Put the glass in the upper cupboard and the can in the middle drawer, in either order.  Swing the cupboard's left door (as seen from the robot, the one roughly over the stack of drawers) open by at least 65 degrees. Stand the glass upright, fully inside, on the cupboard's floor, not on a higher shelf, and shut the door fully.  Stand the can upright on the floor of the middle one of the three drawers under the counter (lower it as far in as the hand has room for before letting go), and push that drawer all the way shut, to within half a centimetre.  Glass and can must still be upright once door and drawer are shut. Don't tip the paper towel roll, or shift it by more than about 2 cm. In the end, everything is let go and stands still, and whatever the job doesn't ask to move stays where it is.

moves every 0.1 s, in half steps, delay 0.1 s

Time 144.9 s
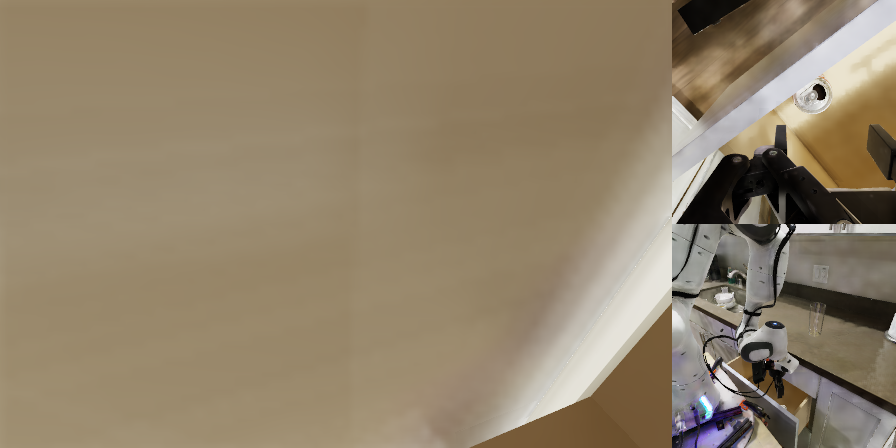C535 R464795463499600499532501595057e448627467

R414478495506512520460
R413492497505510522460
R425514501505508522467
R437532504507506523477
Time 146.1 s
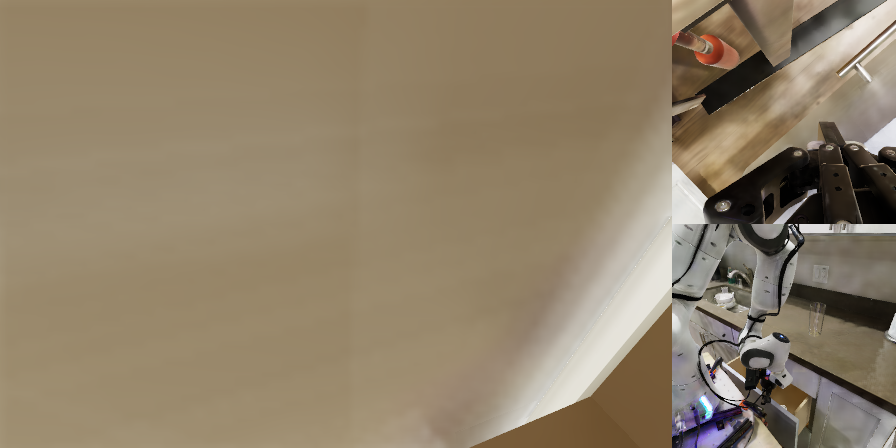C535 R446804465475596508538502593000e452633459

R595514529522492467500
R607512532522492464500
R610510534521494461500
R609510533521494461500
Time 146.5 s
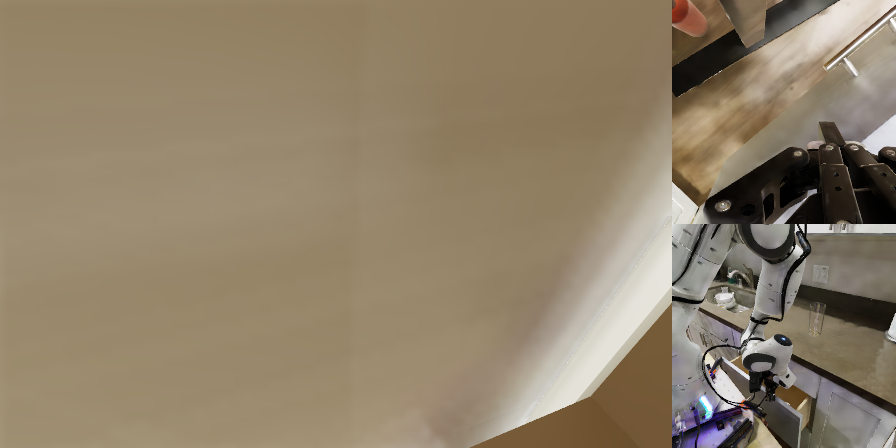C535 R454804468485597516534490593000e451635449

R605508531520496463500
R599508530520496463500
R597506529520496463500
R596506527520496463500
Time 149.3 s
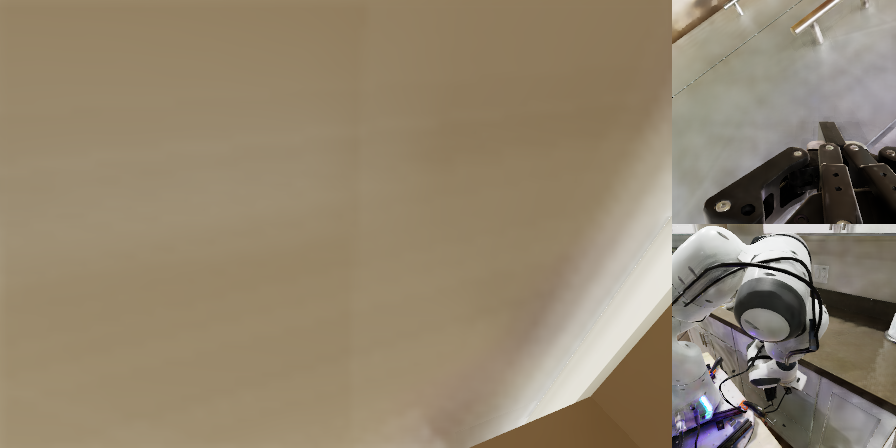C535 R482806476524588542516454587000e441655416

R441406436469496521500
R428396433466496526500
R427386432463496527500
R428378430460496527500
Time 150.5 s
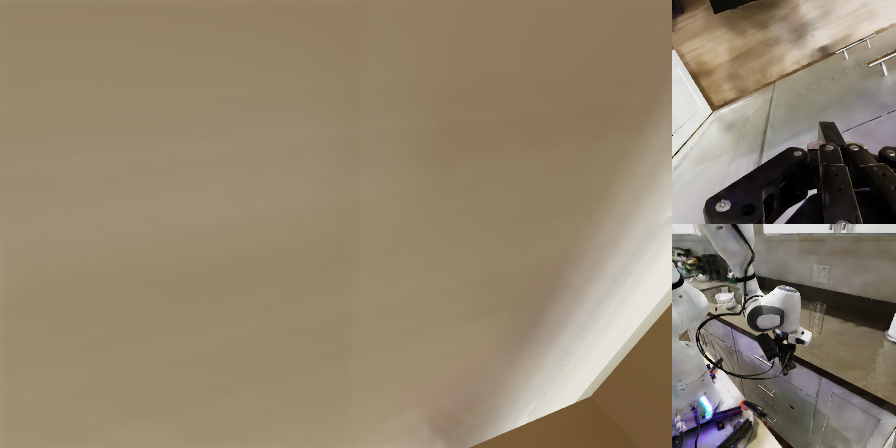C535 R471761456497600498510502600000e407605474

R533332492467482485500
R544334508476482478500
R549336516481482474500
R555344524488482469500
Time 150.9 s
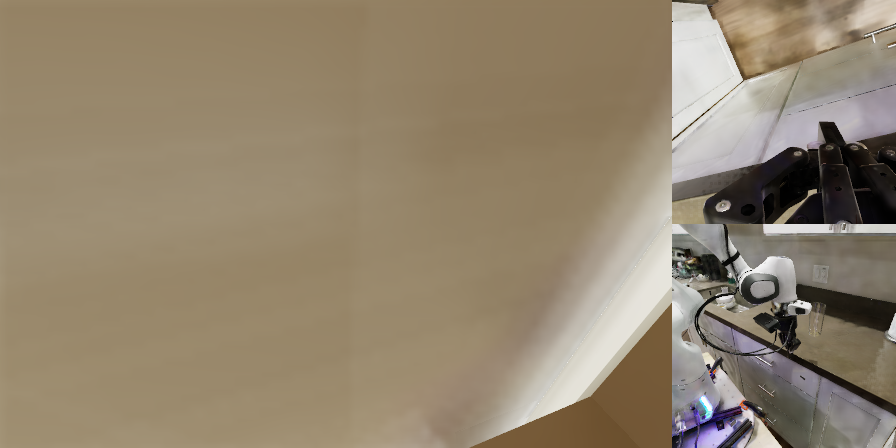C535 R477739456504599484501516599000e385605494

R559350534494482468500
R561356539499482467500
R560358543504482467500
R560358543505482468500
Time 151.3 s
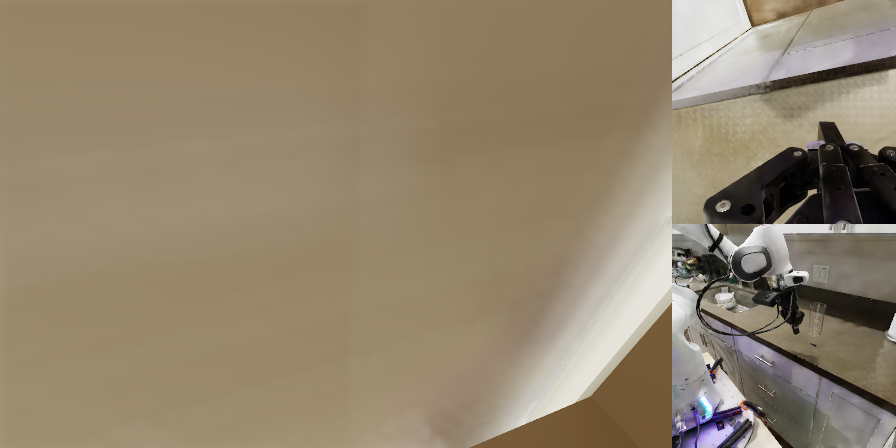C535 R487718461522596481496521598000e367610500

R560358543507484469500
R558358542510484471500
R558358542512484472500
R558358542515484472540
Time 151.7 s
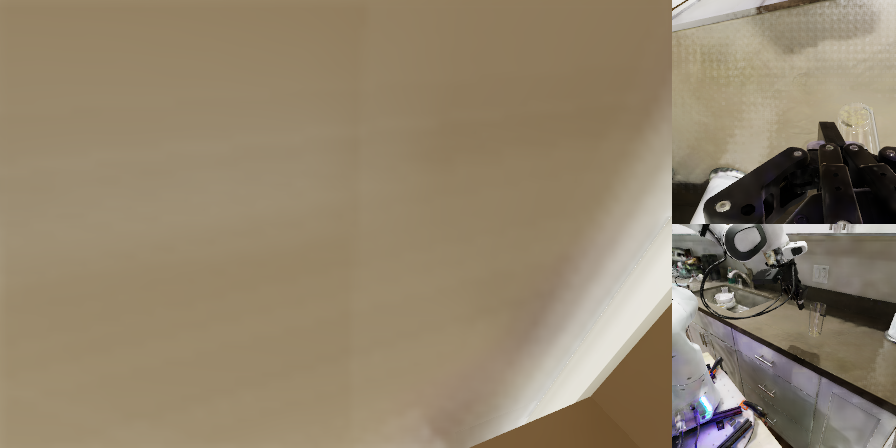C535 R497697468540591486491519598000e357614499

R557358541515484472540
R557360541516484474540
R557358541516482474532
R558358540516482474523
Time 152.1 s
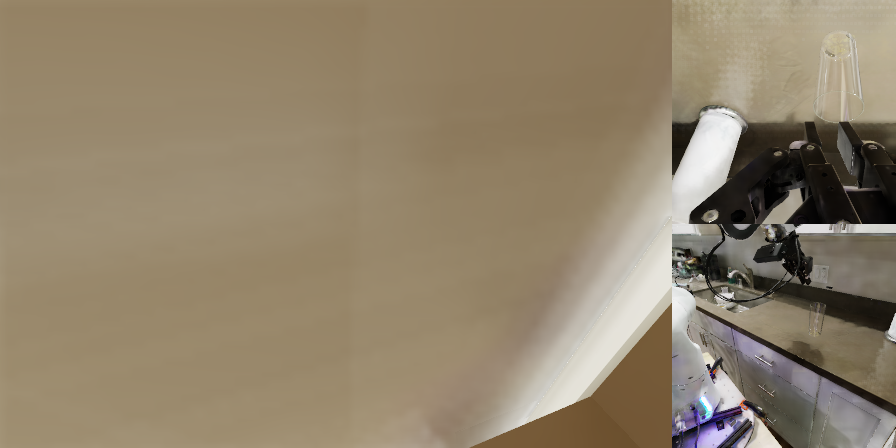C535 R506676475554584495487515598025e353614495

R559358538517482475514
R560360536517484475505
R564360537519484476500
R567360536519484476500
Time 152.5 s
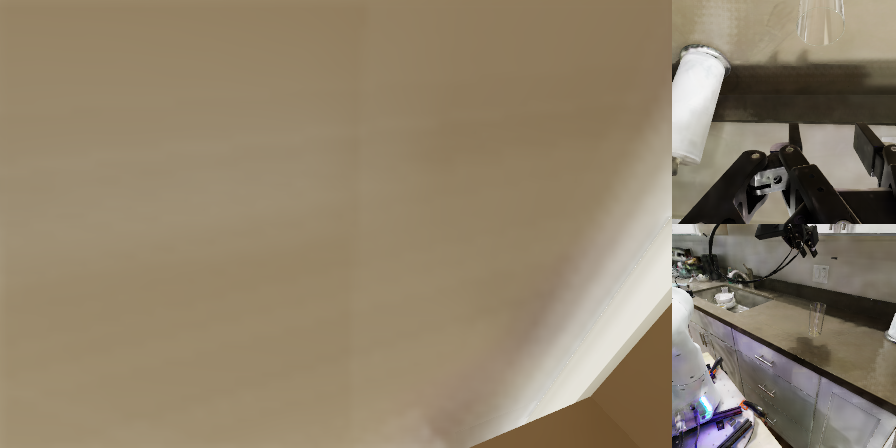C535 R513654481566575505481510598044e352613490

R570360535519482476500
R574360533519482476500
R576362532517484475500
R589396531514488481500
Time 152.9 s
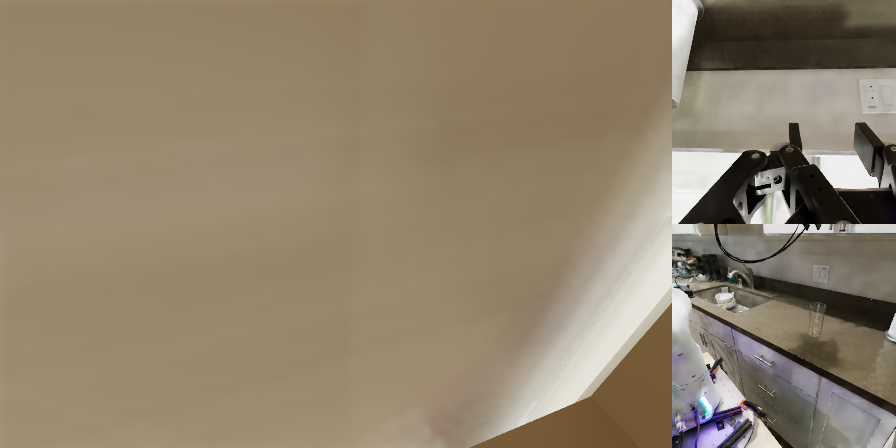C535 R520632487574565517474503597044e356611485

R602428529511490486500
R587464518507494492500
R594484515503496495500
R596492516
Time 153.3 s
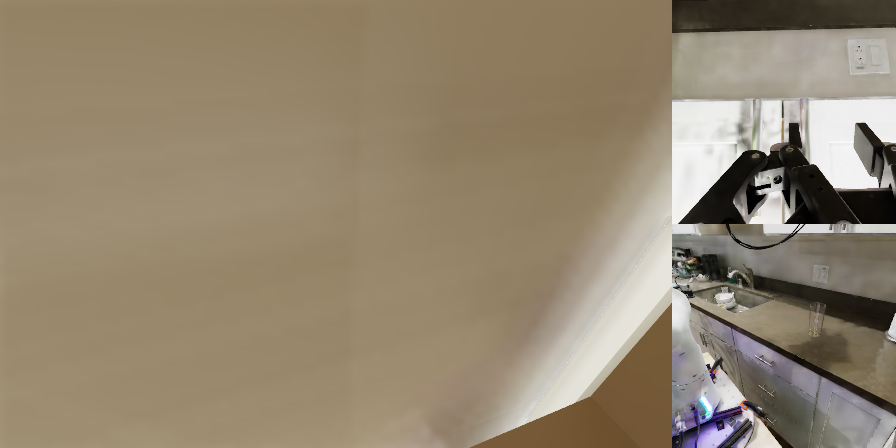C535 R529622492577559524470500596044e363607482

R577494512
R576496513
R573496511
R569496509
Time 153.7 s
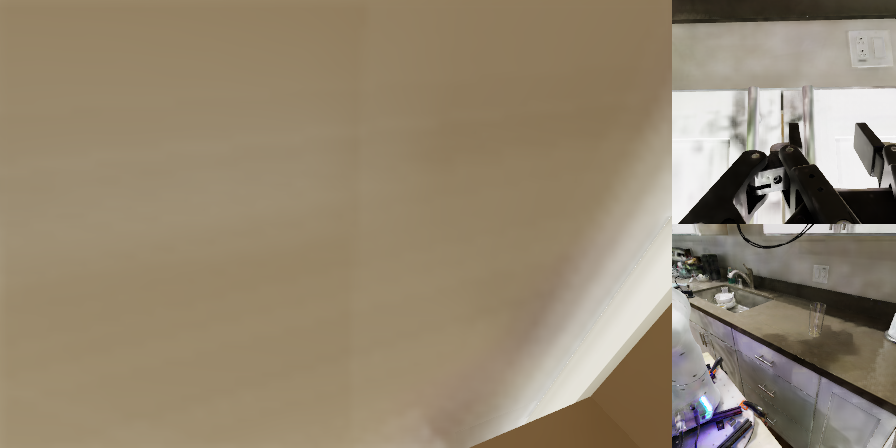C535 R538622495577559525469499595044e372604481

R560496506
R556498501
R550498498
R545498495
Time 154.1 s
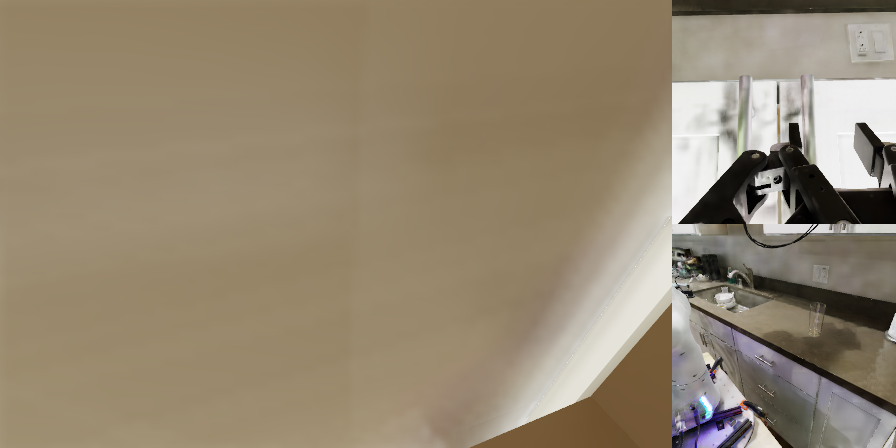C535 R544622497577558526468499595044e378603480

R543498495
R541498494
R541498494
R540500492
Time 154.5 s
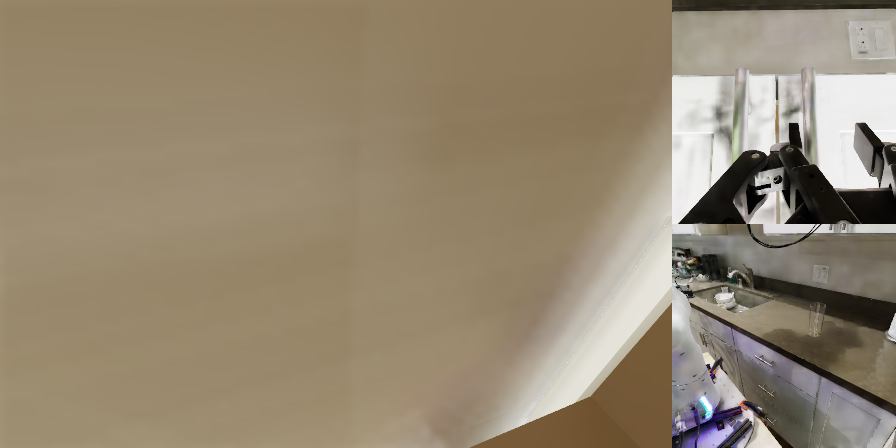C535 R547622499577558527467499595044e381603480

R537500490
R531500488
R524498487
R521498485
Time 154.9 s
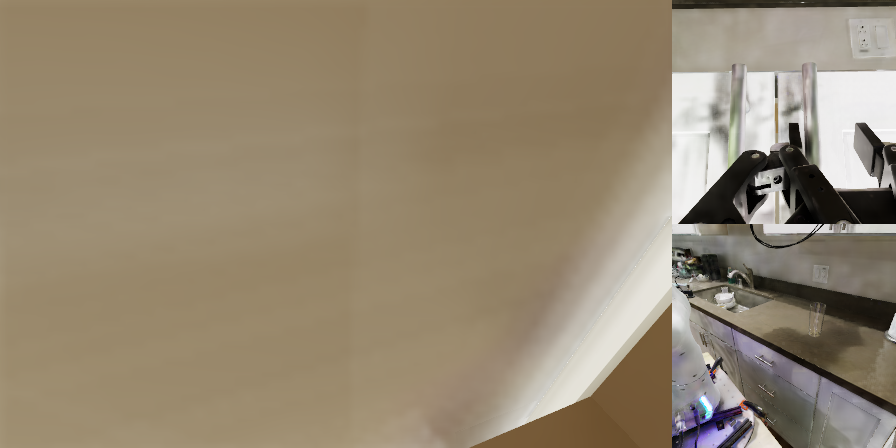C535 R550622499577558527467499595044e384603480

R519498484
R519498484
R517500487
R514500492
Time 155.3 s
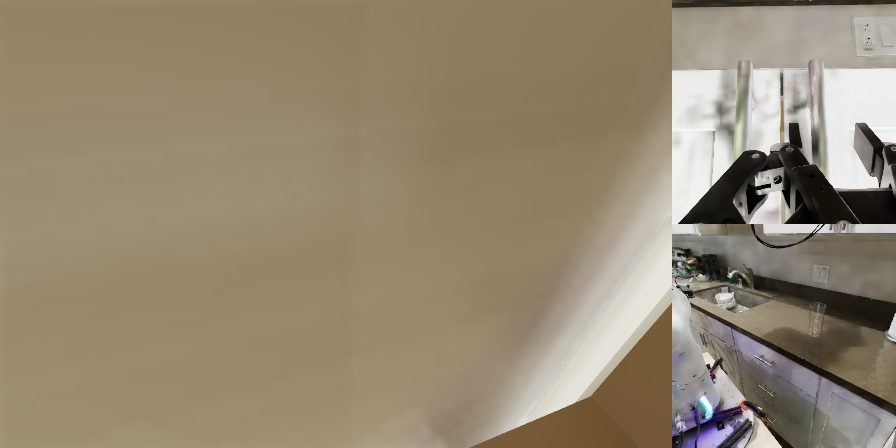C535 R551622498577558526469500595044e385603480

R508500498
hold
hold
hold
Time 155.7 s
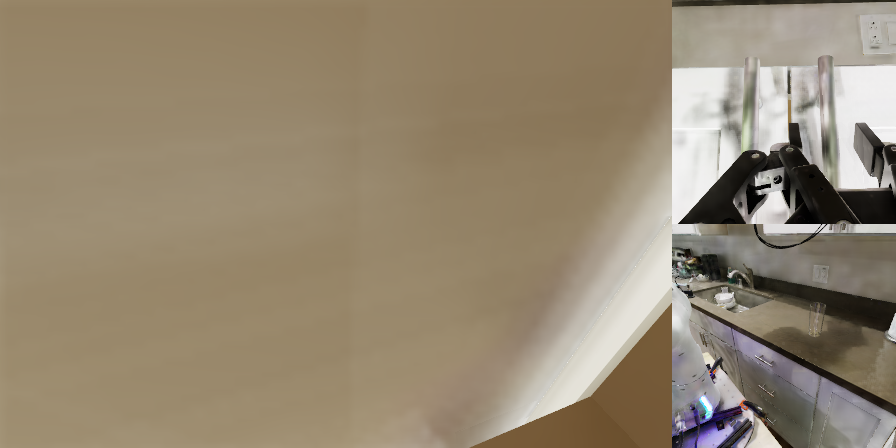C535 R553622497578558525470500595044e386602480

R496500500
R496500500
R496500500
R496500500
R496500500
R496500500
R496500500
R496500500
R496500500
R496502500
R497502498
R498504499
R498504499
R498504499
R498504499502500501460
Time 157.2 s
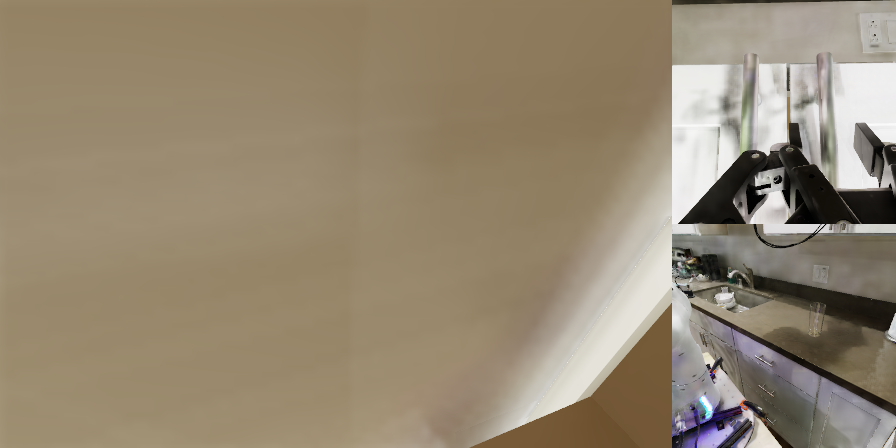C535 R552622498578558525470500595044e386603480

R498504499502500501460
R498502499500500500460
R498500499500500500468
R498500499500500500478
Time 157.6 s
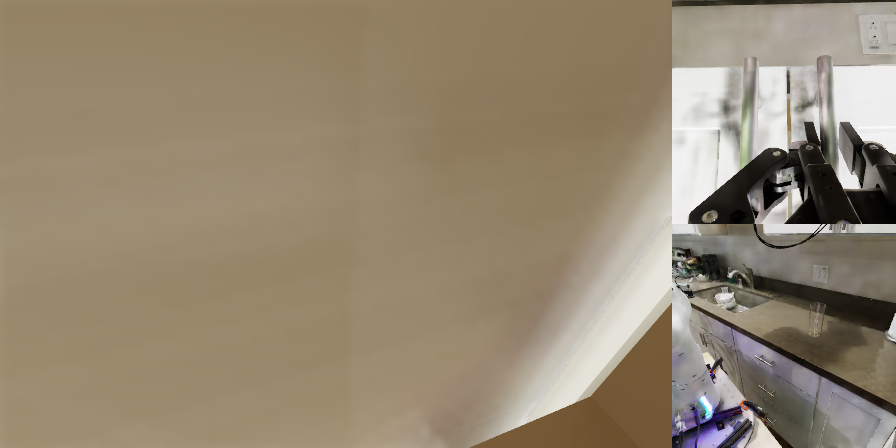C535 R552622497578558525470500595018e386603480

R497500501500500500487
R497500501500500500487
R497500501500500500487
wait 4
R477500495
R453500493
R426500488
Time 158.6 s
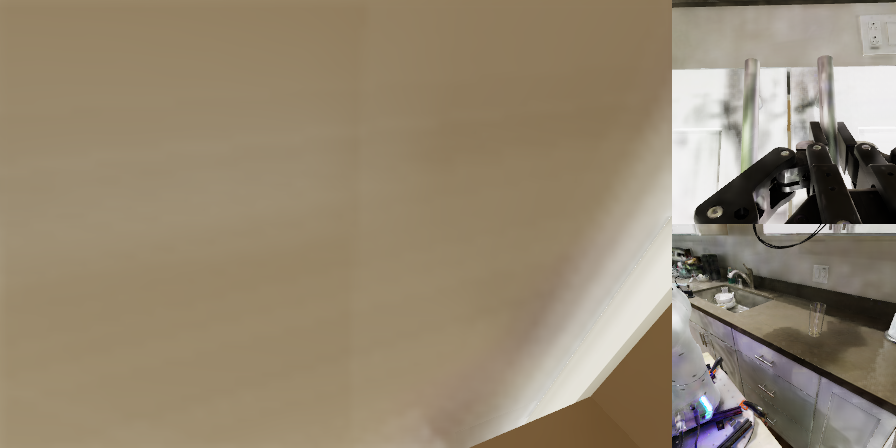C535 R551622497578558524470500595014e384603480

R404500484
R414500488
R408500489
R406498492
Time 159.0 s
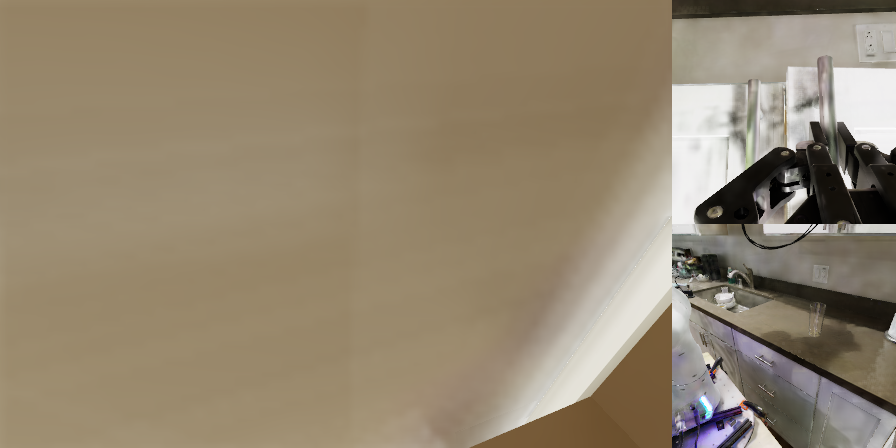C535 R541622495578558523472500596014e374604481

R408498493
R402498497
R397498501501496498490
R398498502
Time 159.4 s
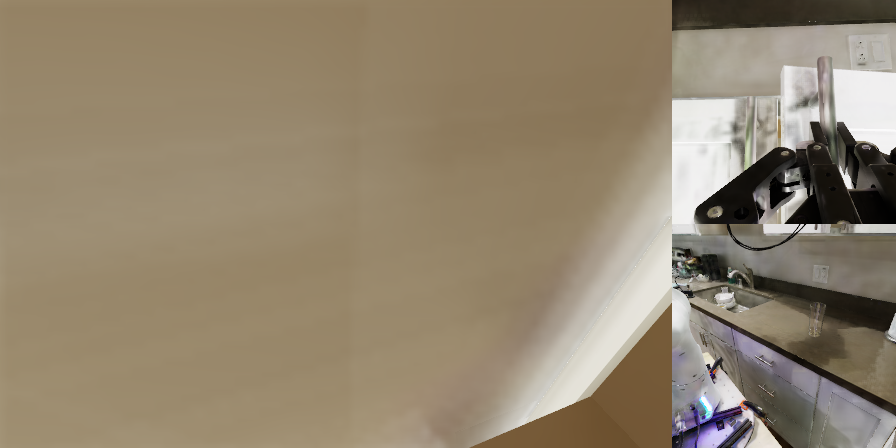C535 R528622494578559523472500596014e362608482

R396498505
R394498508502498497490
R398498511
R397498515503500499490
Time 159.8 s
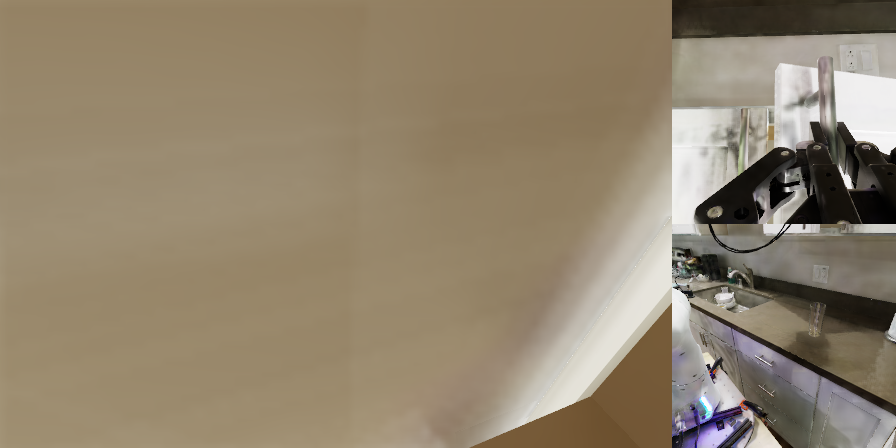C535 R514622495578558522472501596014e349614484

R395500518
R400500519
R402500523501502498490
R403500525
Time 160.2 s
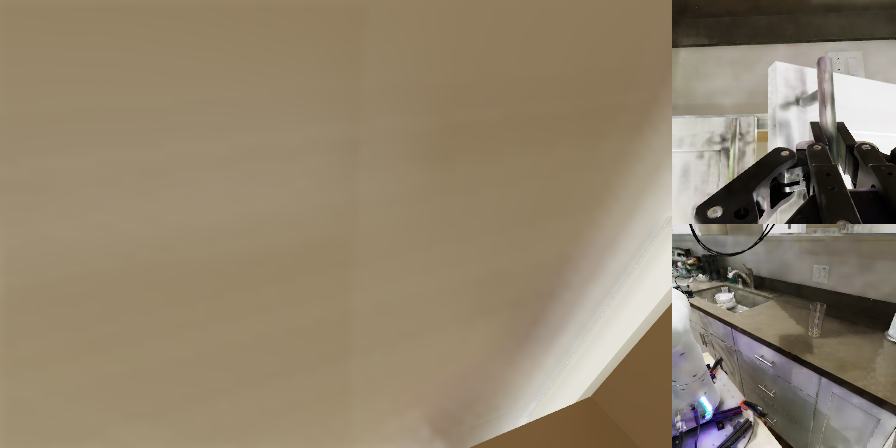C535 R500622497578558523472499596013e337623485

R406500527
R404500531498502499490
R402500534
R407500535498504499490
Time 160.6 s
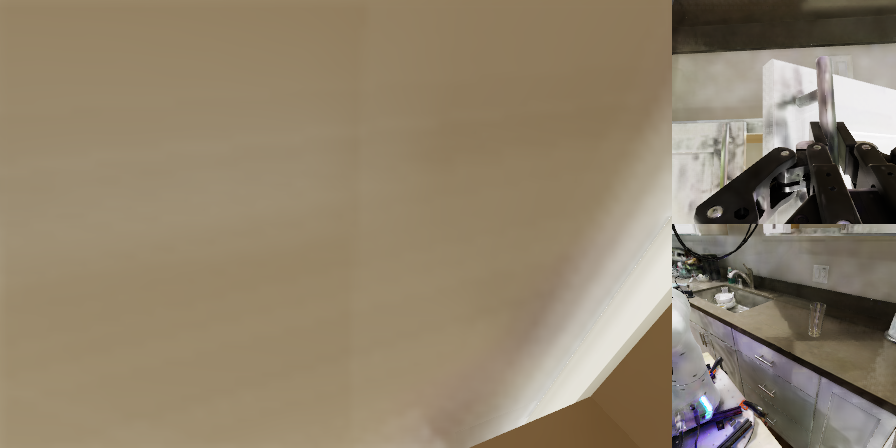C535 R487622501579558522474499596013e327634487

R408500540
R409500543498504499490
R411500542
R413500548498504499490
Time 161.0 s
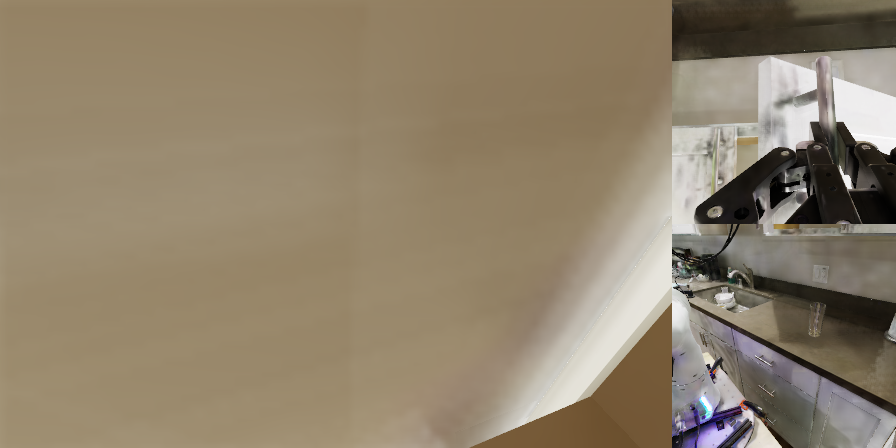C535 R474622507579558520476499597013e319646489

R412500549
R416500550497504501490
R416500554
R415500559497504501490e476552469
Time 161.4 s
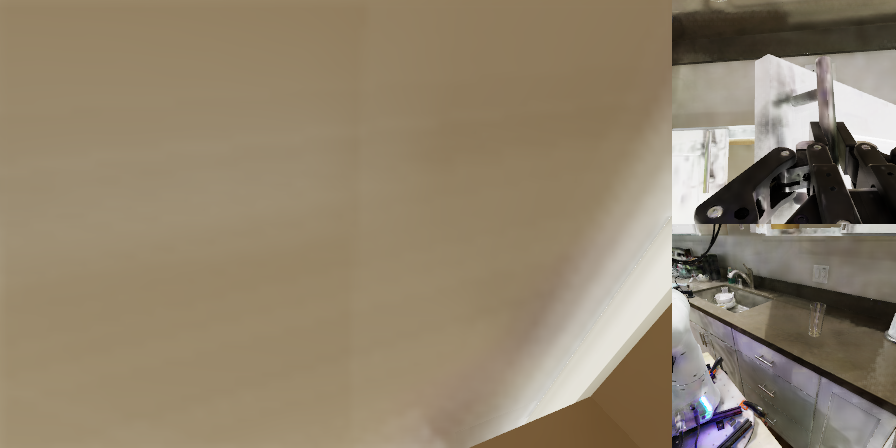C535 R463622514580557518479499598013e315657489

R420500559e481542463
R418500565496502502490
R418500570498502503490
R423500570
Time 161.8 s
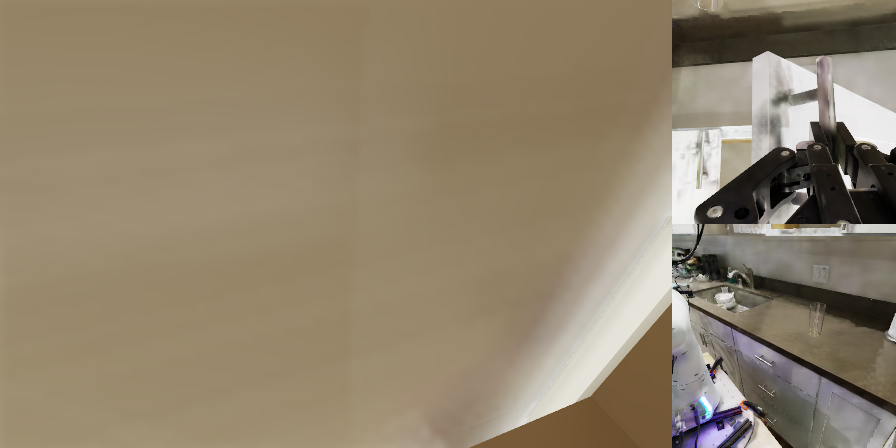C535 R453622523581556516481499598013e312664486

R426500572498504503490e493508465
R432500569e496496460
R436500567497502505490
R442500561497498505490
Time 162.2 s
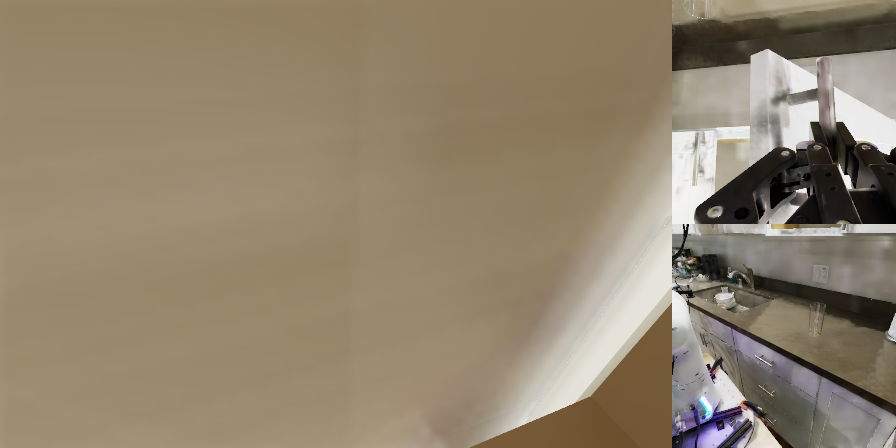C535 R444622532582555513486499599013e311668485

R457500544497498505490e501472456
R464500537496498507490e503466453
R468500534496498507490
R469500532498496508490
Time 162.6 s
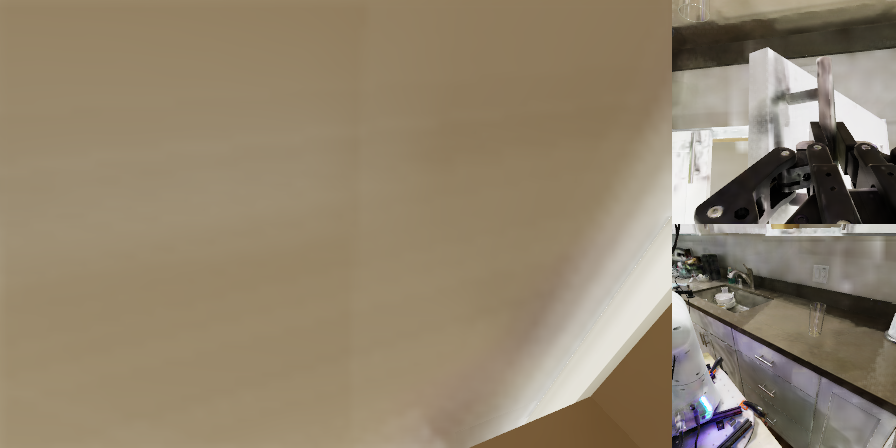C535 R440622537583555511488499599013e310667482

R469500532498496508490e506460452
R468500534498496508490e508458451
R468500534498494508490
R468500534498494508490
